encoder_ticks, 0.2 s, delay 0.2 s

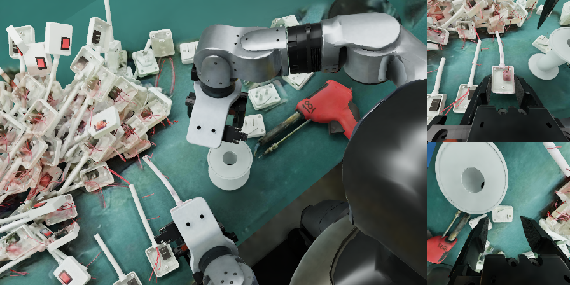R joints -79 -25 71 27 0 12 77, 287 -8 42, -14 17 -98, 78 62 0, 54. L joints -1 59 -47 -47 -60 16 58, 204 112 33, 76 -10 -64, -14 -99 0, 35. Camera 63 165 770, 27 -20 -94, -62 -78 -1
1147,1766,2858,2351,2048,2182,2919,54,2041,2724,1510,1518,1369,2228,2706,35

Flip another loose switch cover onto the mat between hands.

1145,1772,2911,2369,2079,2167,2875,55,2048,2715,1502,1548,1394,2215,2687,29
